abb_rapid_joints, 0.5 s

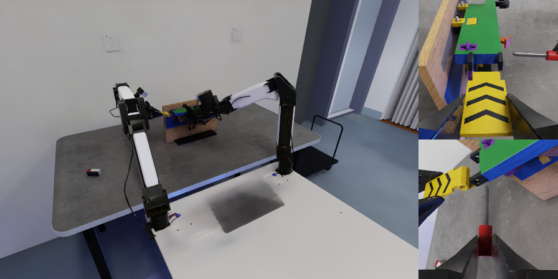R joints 47 92 64 5 11 61, 374 35 198, 74 51 -43, 2 -66 -75, 10. L joints -4 129 130 -76 63 78, 463 118 213, 4 -89 -45, -100 -2 -4, 34. Camera -577 430 666, 75 -43 -49, -50 -87 0
T_ROB_R: MoveAbsJ [46.7,92.4,64.4,5.4,10.5,60.5], vmax, fine, tool0;
T_ROB_R: g_MoveTo 10.3;
T_ROB_L: MoveAbsJ [-4.1,129.5,130.4,-76.0,62.9,78.4], vmax, fine, tool0;
T_ROB_L: g_MoveTo 33.7;

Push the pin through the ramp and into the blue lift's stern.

T_ROB_R: MoveAbsJ [47.2,93.9,65.4,6.6,10.2,61.2], vmax, fine, tool0;
T_ROB_R: g_MoveTo 0.0;
T_ROB_L: g_MoveTo 0.0;
